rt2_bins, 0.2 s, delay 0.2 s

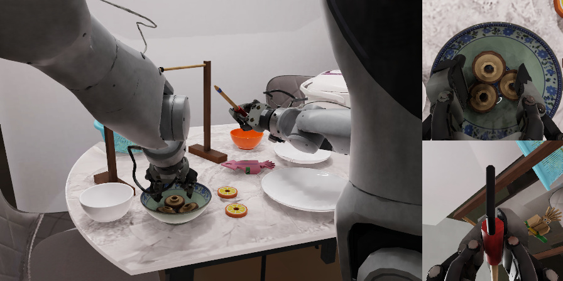R 490 -129 166, 100 4 0, -3 64 -77, 7. L 378 162 50, 38 -39 -84, -71 -70 0, 55. Camera -193 560 407, 71 -63 -32, -66 -75 0

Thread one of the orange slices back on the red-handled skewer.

0 128 128 128 111 126 127 255 127 121 132 132 130 115 104
